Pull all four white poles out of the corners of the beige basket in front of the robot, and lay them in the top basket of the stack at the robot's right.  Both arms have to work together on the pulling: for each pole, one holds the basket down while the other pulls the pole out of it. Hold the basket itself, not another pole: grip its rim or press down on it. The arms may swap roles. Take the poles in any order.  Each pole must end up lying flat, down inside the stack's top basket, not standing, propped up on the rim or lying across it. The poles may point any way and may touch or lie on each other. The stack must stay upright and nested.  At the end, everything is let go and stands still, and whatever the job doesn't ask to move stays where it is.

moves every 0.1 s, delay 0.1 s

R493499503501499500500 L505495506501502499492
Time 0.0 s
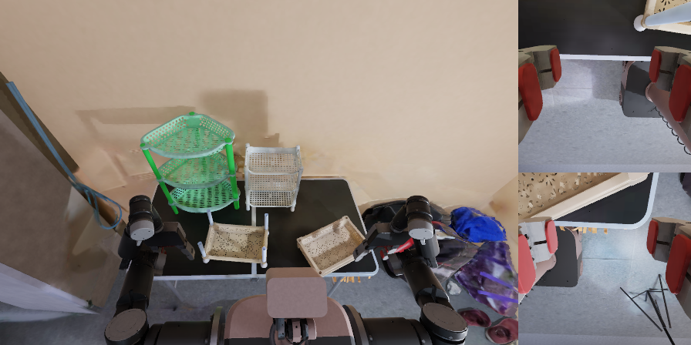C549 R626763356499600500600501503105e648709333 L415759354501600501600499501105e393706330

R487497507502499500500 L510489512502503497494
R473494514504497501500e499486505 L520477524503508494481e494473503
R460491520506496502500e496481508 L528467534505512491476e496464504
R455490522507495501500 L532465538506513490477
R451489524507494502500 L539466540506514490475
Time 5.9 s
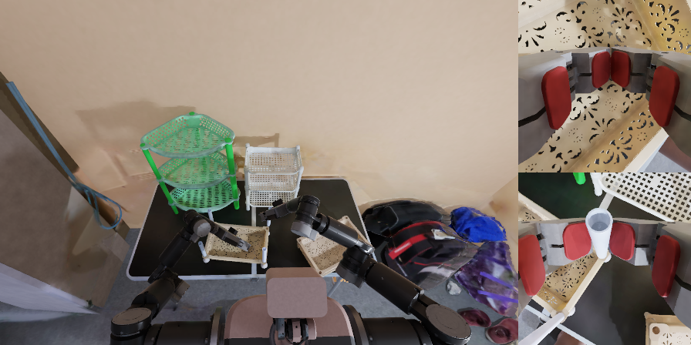C549 R519753406472587541590510541009e591697336 L487801386550586510568468435008e412732324

R559494491482524517500e553508514
R563498491481525516500
R561497491481525517500
R560501491482524518500
R562506491482524517500
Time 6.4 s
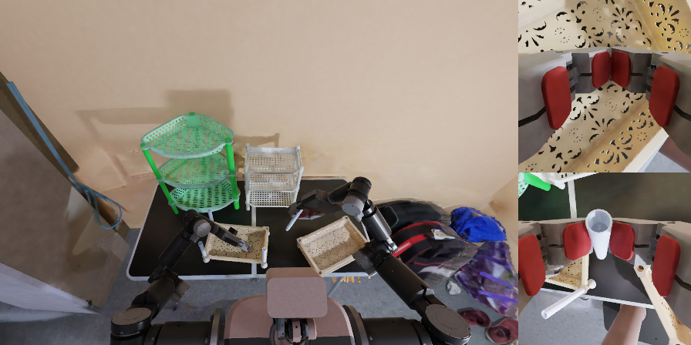C549 R551749401459588525589544488009e614703341 L487801386550586510568468435008e412732324

R561513490482524516500
R559516491483524516500
R557521491482524516500
R557524491482524516500
R556524490483523516500
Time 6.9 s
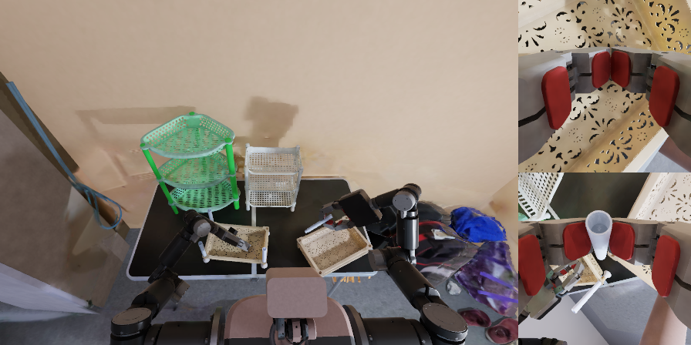C549 R582757396443580518555554437009e634715335 L487801386550586510568468435008e412732324

R555523490483522516500
R546519491486519513500
R538516493488516510500
R525511496492510507500
R515506497496506504500
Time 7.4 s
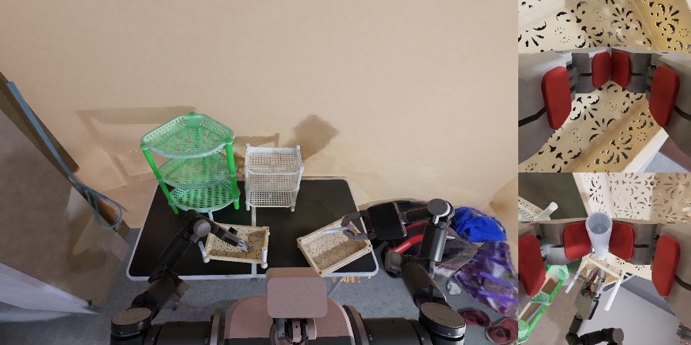C549 R607767392432570520517542411009e648721326 L487801386550586510568468435008e412732324

R506503499498502502500
hold
hold
hold
hold
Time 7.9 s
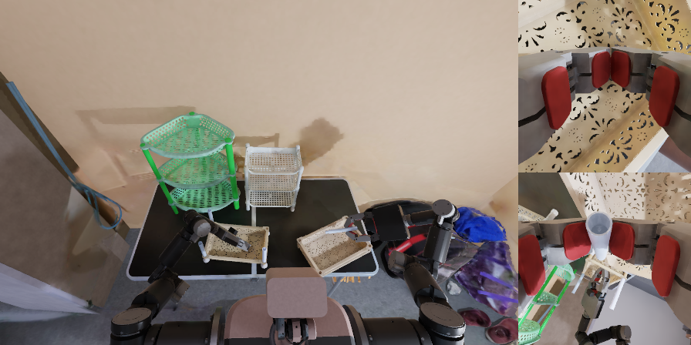C549 R610769391430569520512539409009e650721325 L487801386550586510568468435008e412732324

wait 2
R500509499
R500518499500501501500
R500529498
R500536498
R500528498
R500518499
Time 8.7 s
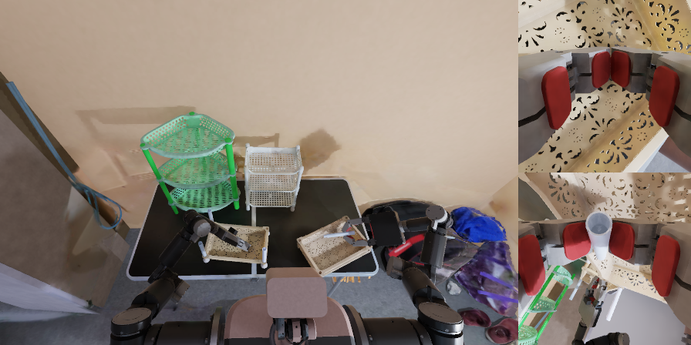C549 R610781391430568521511540409009e650726322 L487801386550586510568468435008e412732324

R500507500500500500524
R500501499500500500524
R500498500500500500513
R500497500500500500510
R502488499
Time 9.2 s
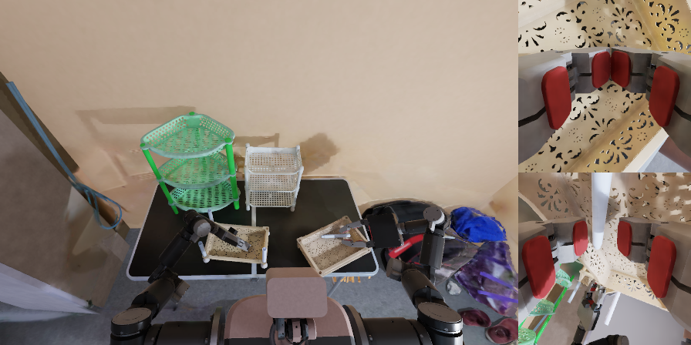C549 R610784391430568521511539409034e650727322 L487801386550586510568468435008e412732324

R505479499500500500509
R500464497503497498513
R495451494506493497508
R471461493514483494518
R450475489521474490519
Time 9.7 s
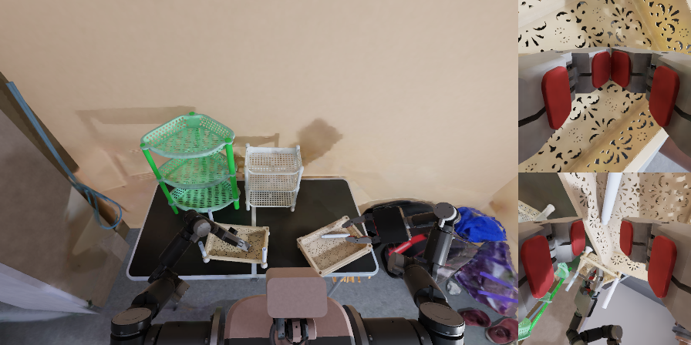C549 R608767389430569519521545413052e649723325 L487801386550586510568468435008e412732324

R442481486523471489519
R440482487523470489518
R441482487523470489520
R441482486522470489516
R441484486522471489515
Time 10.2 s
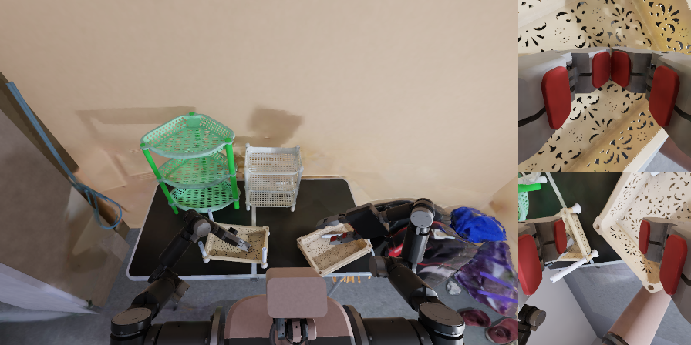C549 R577756381436576513568564464091e634724330 L487801386550586510568468435008e412732324

R440487485522471489511
R439491485522471489506
R438495485523470489500
R440498485523469489500
R440499484523469489500
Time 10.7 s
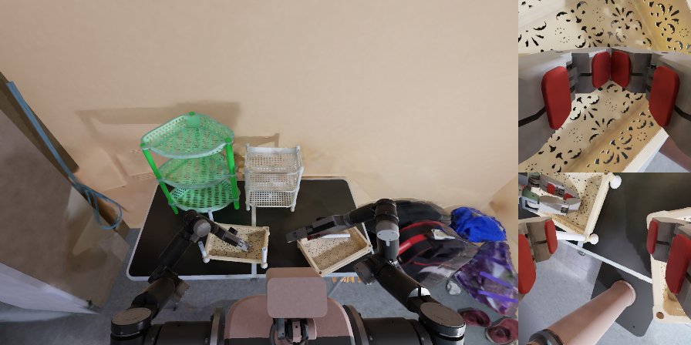C549 R545751372445582514581548535106e617720336 L487801386550586510568468435008e412732324

R440500485523470488500
R441501484523471488500
R451500487519476491500
R461500490515480493500e482482502
R474500493510487495500e489485502
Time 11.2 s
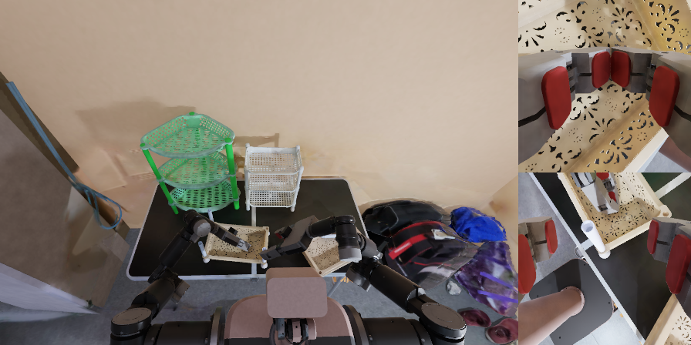C549 R515751364451585521554510584106e602712337 L487801386550586510568468435008e412732324

R486501497506493496500
R493500499503496498500
hold
hold
hold
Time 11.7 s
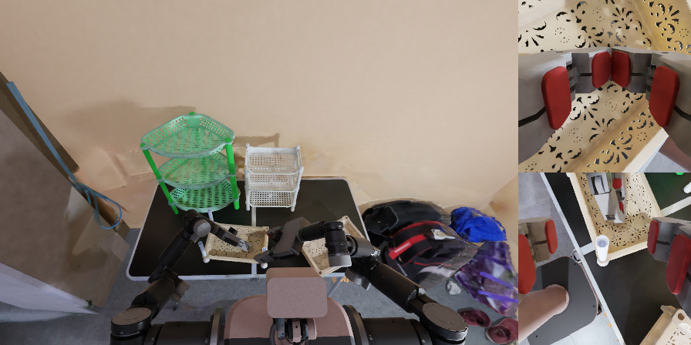C549 R509751362452585523544500590106e599708337 L487801386550586510568468435008e412732324

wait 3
R500505500500500500490 L499500501
R500509500500500500490 L498501501
R500519500500500500474 L498501501
R499527500500500500476 L498501501
R501531499499500500480
R502532499499501500479
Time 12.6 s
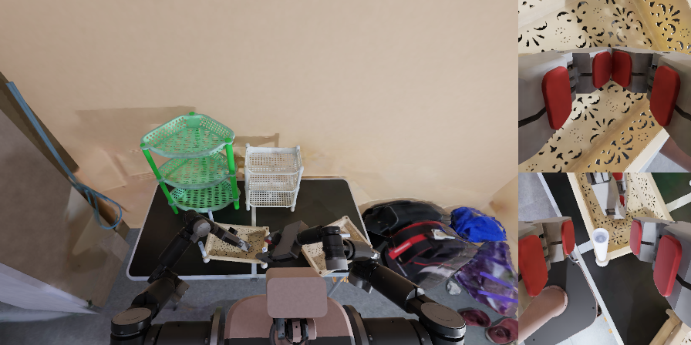C549 R508760363452585523545501589057e601714336 L487801386550586510568468435008e412732324

R502524499500501500496
R502515499e498517492
R501508499499500500494e494512493
R499503498499500500485
R498500500500500500493
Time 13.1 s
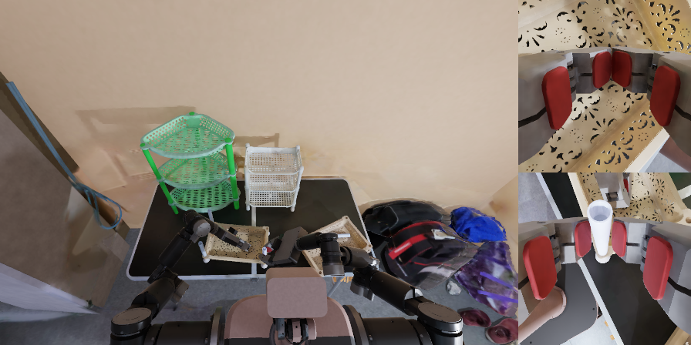C549 R509769363452585523545501589025e602723333 L487801386550586510568468435008e412733324

R499501500500500500494
R500501500500500500496
R500501500500500500493
R499501500
R499501500e496504497
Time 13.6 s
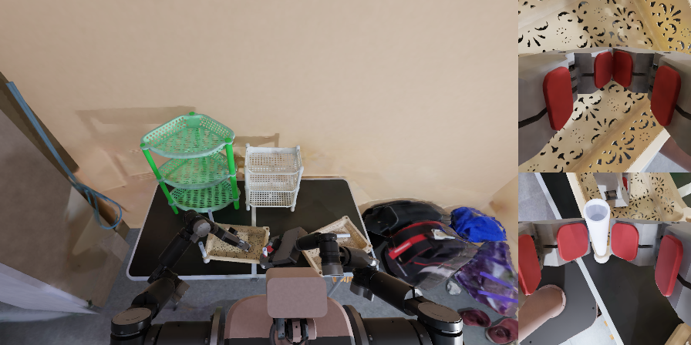C549 R509770363453585523545501589009e602723333 L487801386550586510568467435008e412733324

R500498500e495501498
R499494500
R499487501
R499481501
R500469500
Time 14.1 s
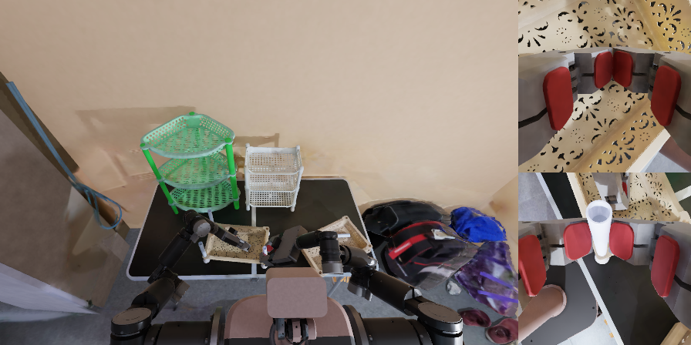C549 R509766363453585523545501589009e600721333 L487801386550586510568467435008e412733324

R501458500
R521466506489513505500 L500497501
R541479511479526509500e525492509 L502493501
R549489512475530511500e534501507 L500481501
R552495514475531511500 L497469502
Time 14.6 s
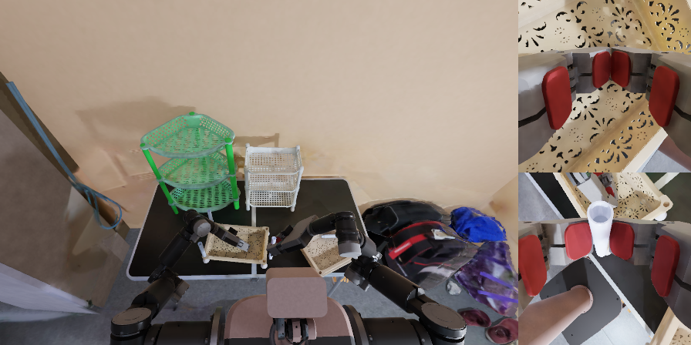C549 R520751365451585517565523572010e603713337 L486800385549587509568468435008e412731324

R552497514474532511500 L494452502
R551497513474532511500 L492438502501500500500
R553500514474532511500 L482436500504501502510
R554503513474531511500 L473439496506502504509
R555510513474532511500 L462447493510504506516
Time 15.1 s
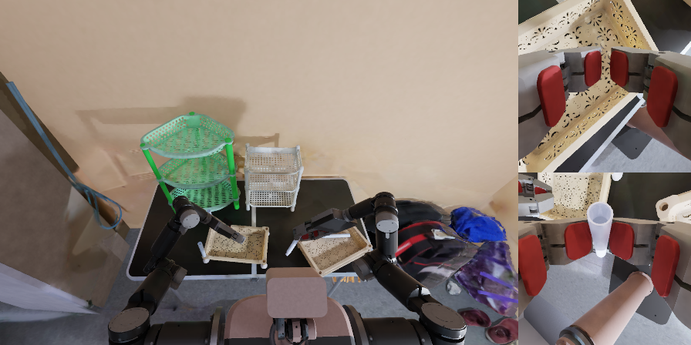C549 R549749373441581507581559503010e618718336 L480773383547588510568471432015e409720330

R555517513474532511500 L455453491512505507516
R554521513473532511500 L450460488512506508524
R553523513473532511500 L447464487513506508519
R552523511474531511500 L448477487510503506535
R552524511474531510500 L450489488505501503529
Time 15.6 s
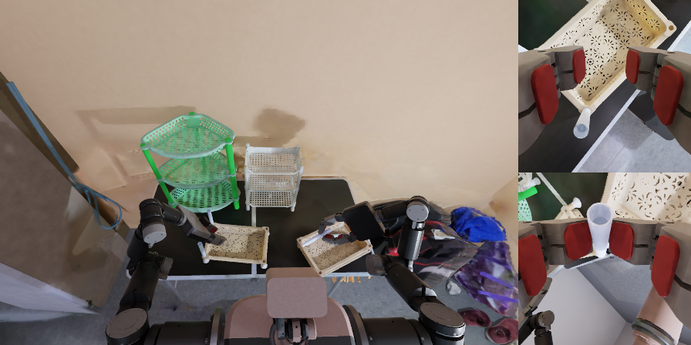C549 R578759380430571507548554431010e633724330 L454752375536590524562496421061e397711330

R546521510478527508500 L460497491502500501528
R538517508482522507500 L470501493501499500519
R527512505487515505500 L481501495500499499513
R517508503492509503500 L488500499500498499507
R508504502497504501500 L494499500
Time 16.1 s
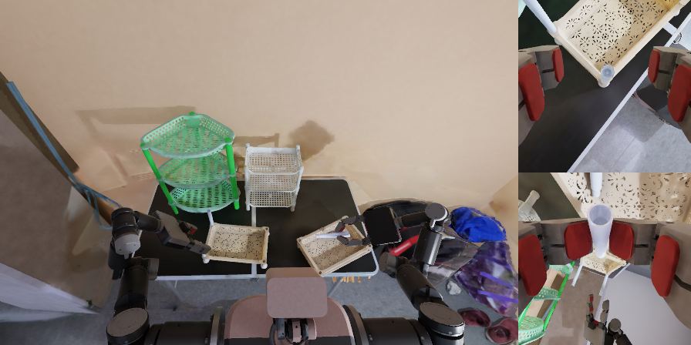C549 R597768385425565513508529404010e643725326 L437751370534590526561500421105e387712324

R502502500 L498499501
L500498502
L500498501
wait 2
R499510501
R499519502
R499530500
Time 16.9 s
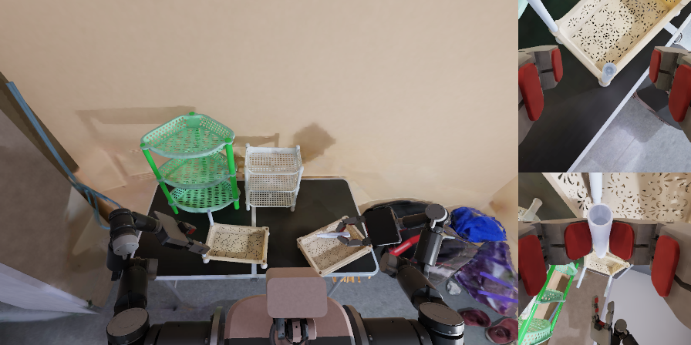C549 R599771386425565515505528404010e644726325 L437751370534590526561500421106e386712323

R499538500
R500530499
R500518498
R500508500500499500524
R500502499500499500524
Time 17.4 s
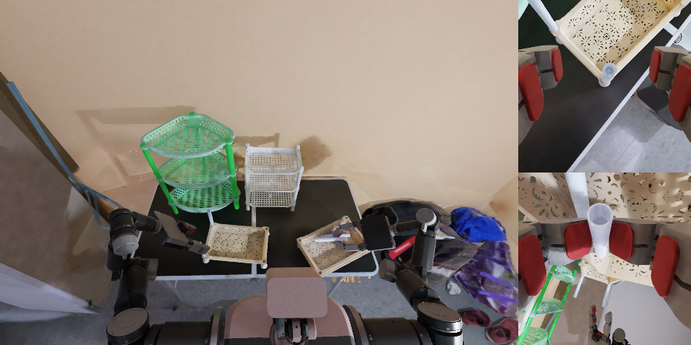C549 R598785386425565514505527404018e644730322 L437751370534590527561500421106e386712323

R500498500500500500513
R500497500499500500510
R503487500
R505478499500500500507
R496465498504497499508
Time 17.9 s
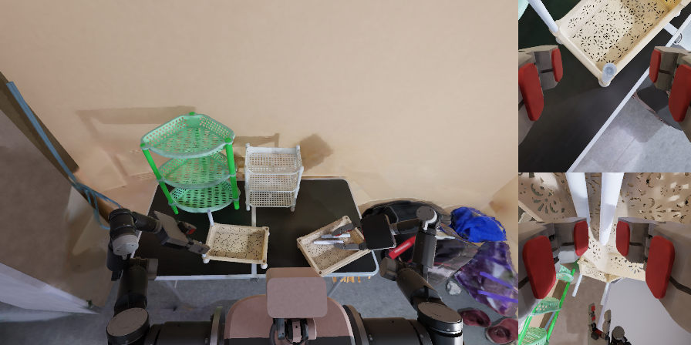C549 R599781385425565513506526404038e644729323 L437751370534590527561500421106e386712323

R487454497508494498500
R462473497515489496500
R442496498521486494500
R433503495523483493496
R433503494523482493500
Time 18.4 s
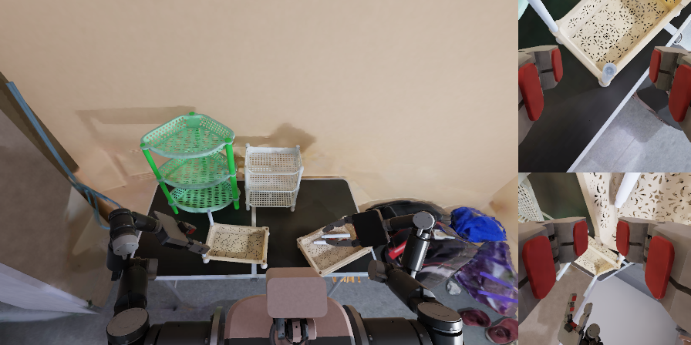C549 R581769384427567517526549416031e633734323 L437751370534590527561500421106e386712323

R433504493523482493500
R434505493523482493500
R434504493523482493492
R433504493524481493495
R434505493524481493500
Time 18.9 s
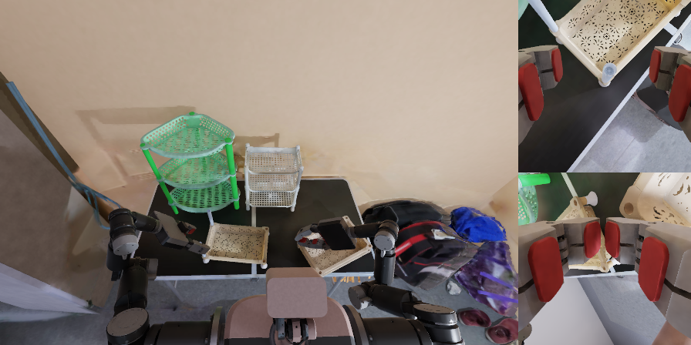C549 R546771381430568523556572460021e614745316 L437751370534590527561500421106e386712323

R436506492523482492500
R437505494523483493491
R435506493523482493492
R437506494522483492500e493500500
R436506493521483492500e492496505
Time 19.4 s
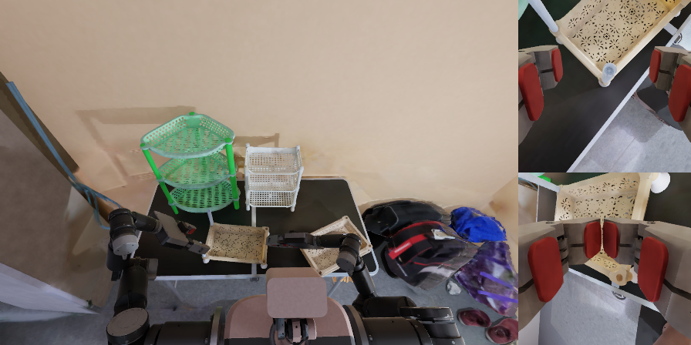C549 R510773377429564529570570515013e604749309 L437751370534590527561500421106e386712323

R438509498518486494496
R439513503514490495500
R440515513508494497506
R444521520502497498505
R458531517501499499505
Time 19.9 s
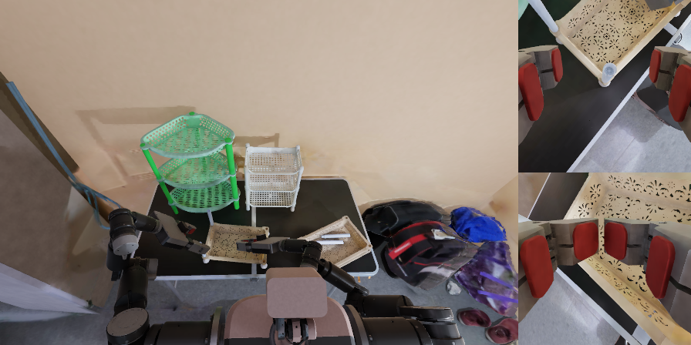C549 R477780380428562532569556546007e594743312 L437751370534590527561500421106e386712323

R473541512e489489505
R488542505e498496503
R499535501
R503523499
R505513497
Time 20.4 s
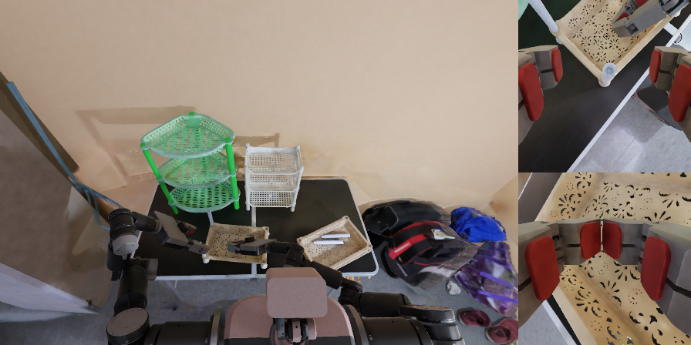C549 R466797384428562532569556546009e588739314 L437751370534590527561500421106e386712323

R505508497
R505507498
R503504499
hold
hold
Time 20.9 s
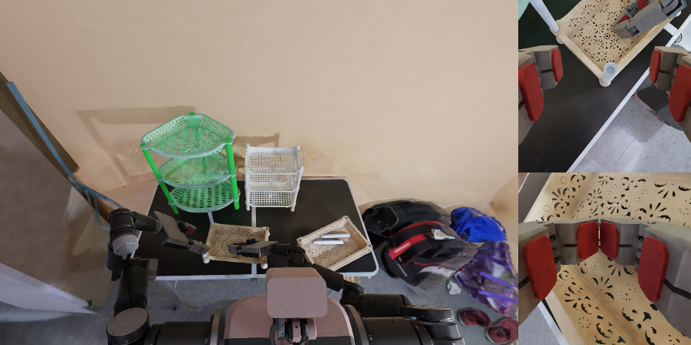C549 R467799384428561532568556547008e590741313 L437751370534590527561500421106e386713323

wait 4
R501503499 L501505499500500500489
R502504499 L502510498500500500489
R502504499 L502519497500500500474
R502504499 L503527496500500500473
R502503499 L502531496500500500480
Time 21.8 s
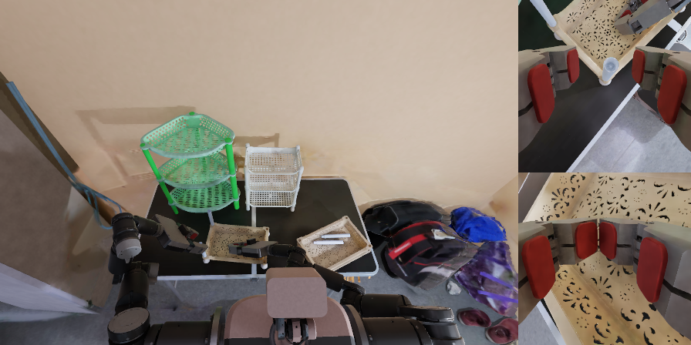C549 R468799384427561533568556547008e590741312 L436757369534590527562500422068e386717321

R501503499 L500532496500501500480
R501503499 L499524497499500500491
R501502499 L499515498499500500494
R501502499 L500507499500500500493
R501502499 L501503500500500500484
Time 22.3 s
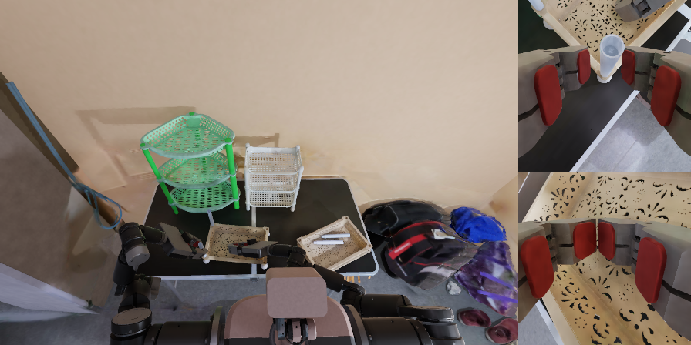C549 R468800384427561533568556547008e590741312 L436769368534590527562500421034e386727315

R500502499 L501501501500500500491
R500502499 L500501500500500500493
R501502499 L500501500500500500495
R501502499 L500501500500500500493e506503502
R501502500 L500501500e507503502
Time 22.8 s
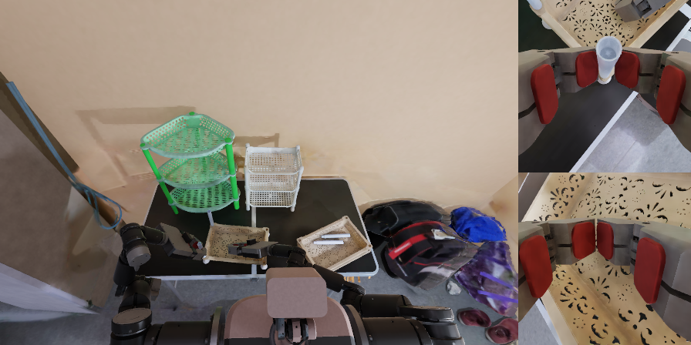C549 R468800383427561532568556547008e590741312 L437770368534590526562500421009e387728315

R501503499 L501501501
R501502499 L501497501
L500493500
R501502500 L500487500
R501502500 L500481501
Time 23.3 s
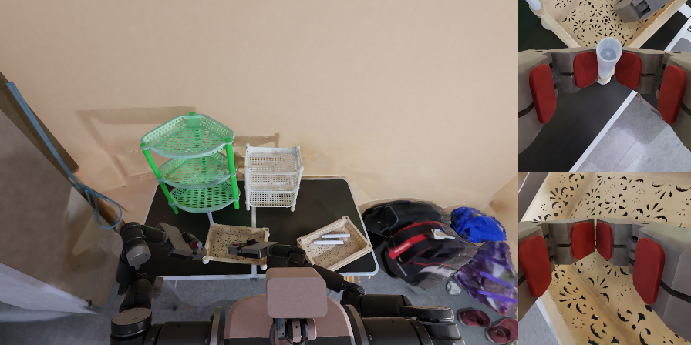C549 R468800383427561532568556547008e590741312 L437768368534590526561500421009e388727316

L500478501
L500477501
R499498500 L505472503501501498500
R496494502 L509467504503501496500
R506488497 L523479507506503489500
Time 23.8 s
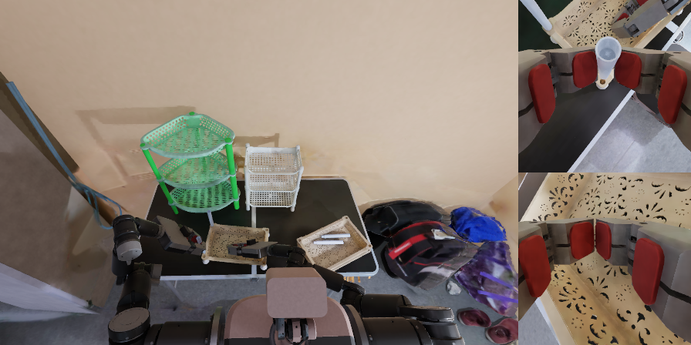C549 R467800383428561532568556547009e591742312 L439755369536589527561500421009e389720321

R518482492500500500505 L535493510509506482500
R530472487499500501512 L537500510509505481500
R536462484498501502508 L538502509508505480500e522546475
R541464491489506506516 L538502509509506479500e528545472
R542463499480509511517 L538502510509505479500
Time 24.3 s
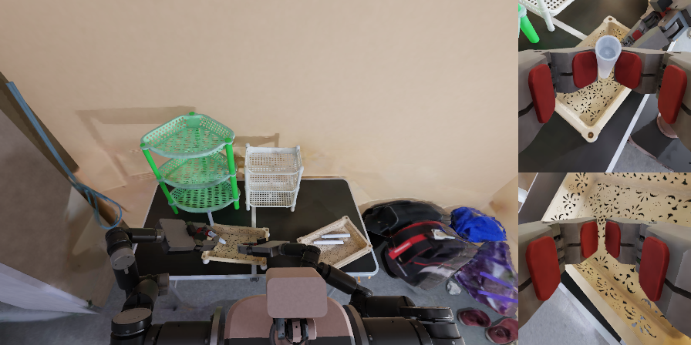C549 R482787378428562530569560542024e600746312 L457751374565567536551496414009e395735312

R540468506474512514519 L538502509509505480500
R538469512470515516521e514496508 L538503509509506480500
R536471512469515516519 L538503509508506479500
R535472512469516516517 L539502509508506479500
R536473513469516516519 L537501510508505480500
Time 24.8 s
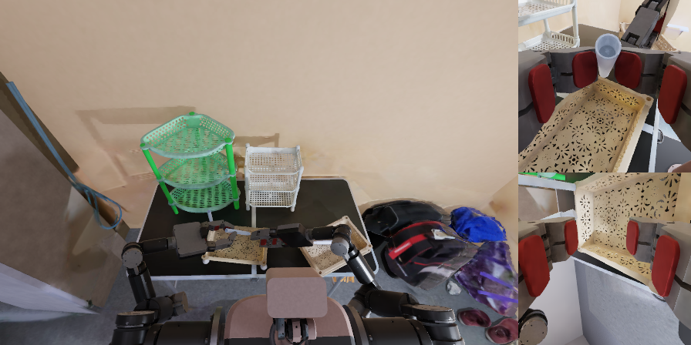C549 R503771381418554517552584485063e609745315 L478751381589529536539497408009e410750299

R535473511469515516518 L537501509508505480500
R536473513470515516519 L532502508507505483500
R535474511471514515516 L527502507505504487500
R531477509475512513514 L521499506504503490500
R526481509481510510510 L516500504503503492500
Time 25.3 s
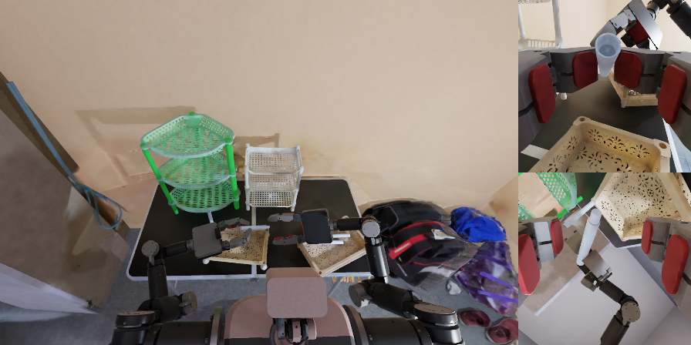C549 R521756386409538514518568429097e616743318 L495752386595495530530500405009e418751300

R517488505487507506507 L511500504502502494500
R510492504493504504505 L507499503501501496500
R505496502497501502500 L503498501
hold
hold
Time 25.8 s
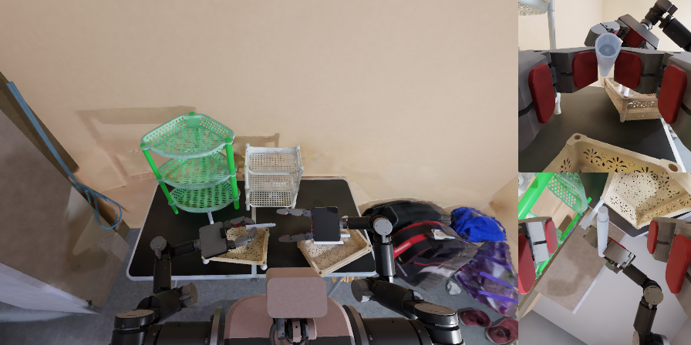C549 R528751389407533515506555417106e619742318 L500751387595486527527500404009e418748305

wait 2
R495500500500502499489
R491500499500503498489
R483500498501503496475
R477500499502505493476
R475502500501503496481
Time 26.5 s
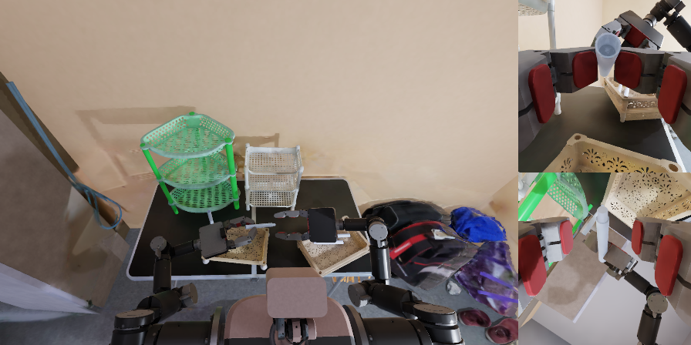C549 R523752389410538521504555416071e615744316 L500751387595486527527500404009e418748305

R475505502501501499480
R483507502
R490505502500500500494
R495502501500500500480e506500502
R498501500500500500488e510500502
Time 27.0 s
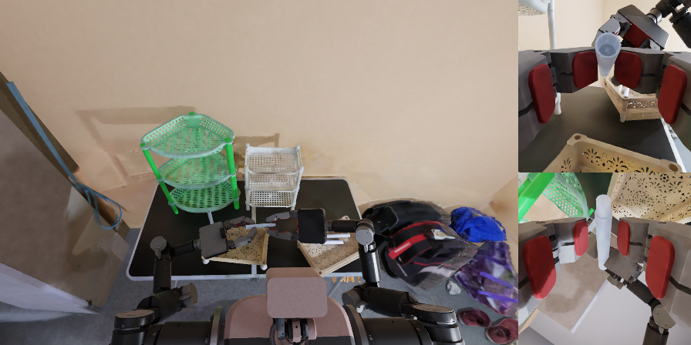C549 R514754390411540523503556417031e608745315 L500751387595486527527500404009e418748305

R499502501500500499495
R498502500
R496501500500499500496
R497502501500500500494
R498501501501500500505
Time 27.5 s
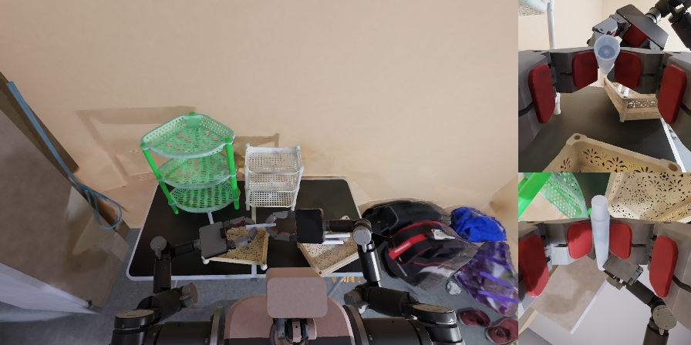C549 R513755390411540522504555417012e610745315 L500751387595486527527501404009e418748305

hold
Re506500501
Re506500501
hold
hold
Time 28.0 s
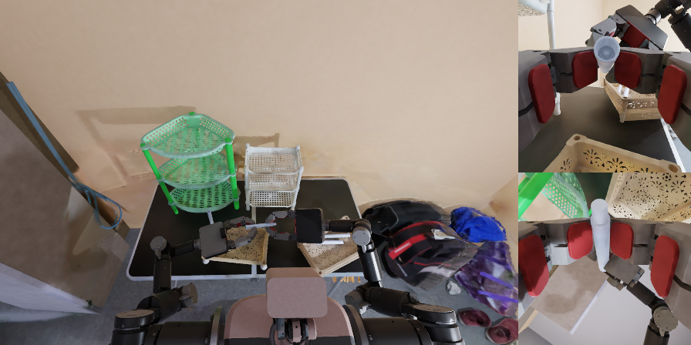C549 R512755390411540523504556417012e611745315 L500751387595486527527501404009e418748305

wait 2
L499501500500500500530
L499501500500500500530
L498500500500500501530
L497500499500500500520
R508502501 L491501497500500500517
